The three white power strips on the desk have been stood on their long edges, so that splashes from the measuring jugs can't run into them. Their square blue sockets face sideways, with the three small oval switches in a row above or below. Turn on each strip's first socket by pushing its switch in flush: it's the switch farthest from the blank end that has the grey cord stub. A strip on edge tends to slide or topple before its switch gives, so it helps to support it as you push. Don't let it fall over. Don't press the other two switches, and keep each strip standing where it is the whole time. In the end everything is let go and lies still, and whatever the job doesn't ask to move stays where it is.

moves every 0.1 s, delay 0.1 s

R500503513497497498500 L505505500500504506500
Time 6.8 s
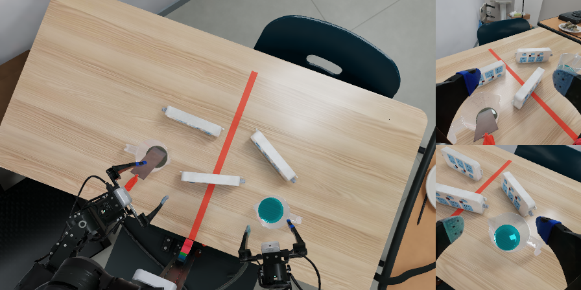C586 R527784220489546588598490517095e517743126 L458770245581523553555498417094e391743174

R500506525494493496500 L510510500500508512500
R499505532494491495493 L514510500501510514493
R499508530493492495493 L514510500500510515493
R499509530493492496492 L513510500500510515492e493502529
R499509530493492496495e524508535 L513509500501510514495e495502531
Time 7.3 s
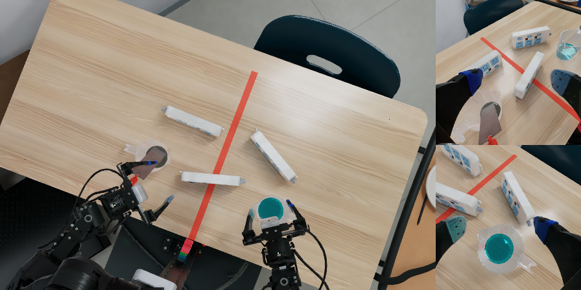C586 R528787232484556581595485529087e524749136 L463775245581542542542508410087e390745181

R500510530493491495494e523505537 L513511500501510514494
R501512529493491495500 L513511500500510514495
R500513529492492495494 L513511501500510514494
R499513529492492495495 L512511501500510514495
R498513530493492495494e512498541 L511513501500509515494e510506531
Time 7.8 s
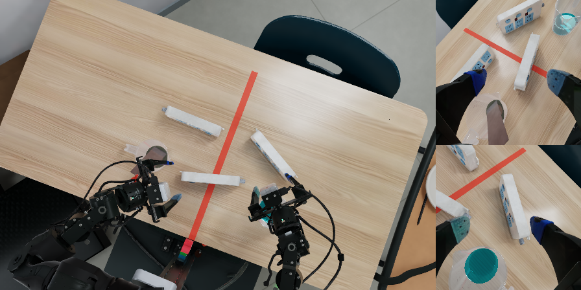C586 R529792249478568570587482546077e533752157 L470781246572564527520519404077e392749197

R500515529493492495500e513493541 L511513500500509515500e512505532
R500516525493492495494 L509513500500509513494
R500514520493494496500 L507511502500507511495
R497512516495495498500 L507509500499506509500
R498507509497497498500e507491515 L504505500499503505500e504497516
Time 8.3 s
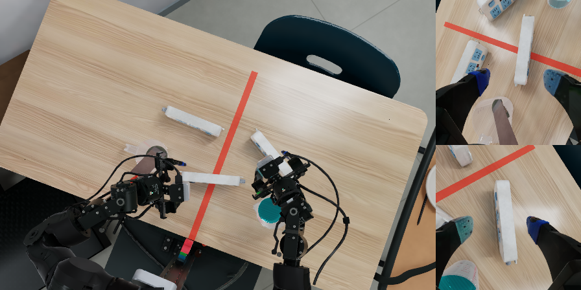C586 R530798261476576560580481557070e536751174 L475786246559578519502522402069e398752208

R499508506497497498500e508489513 L502505500499502504500e501494515
R500508507497496497500 L500507502500503506500
R501508507497498498500 L501506501500503505500
R496506506498497499500 L502505500499502504500
R497506505498497499500e503492512 L502505500499502504500
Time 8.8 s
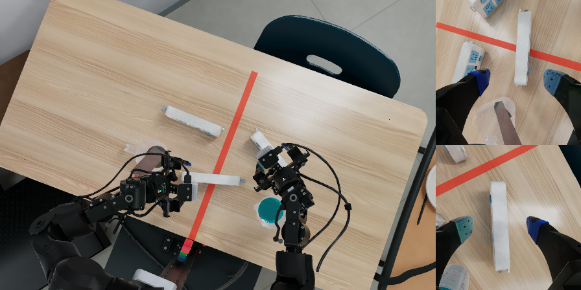C586 R530801264476579557578481560070e537748181 L476787246555582516496522402069e400752214

R498506505497497499500e504490513 L502505500499502504500e502495513
R500506506497498498500 L501505500499502504500e501493514
R500506504 L499504502500501504500
R495504502 L499503501
R497503499 L499502500
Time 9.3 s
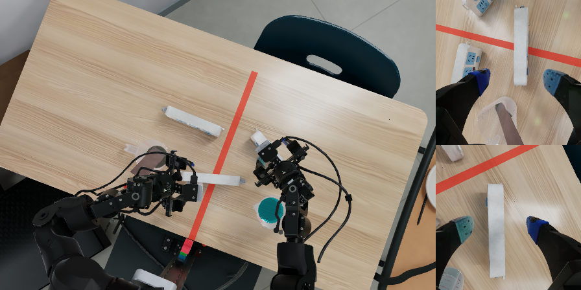C586 R530803267475581554576482562070e537745186 L478789246551585514491521403069e402751218

R498502499 L499502500
R497502499 L499502500
R497502499 L499502500
R498501500
hold
hold
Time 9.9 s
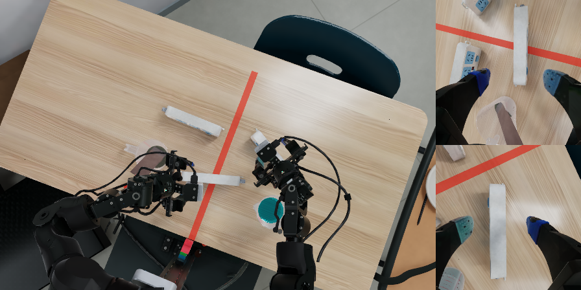C586 R530803267475581553576482563070e537745186 L477789246550585513491520402069e402751218

hold
R497507503500499500500 L498514501
R494513506 L496528501
R493516506 L494534499
R495513506 L495529497
R498510505 L497523498
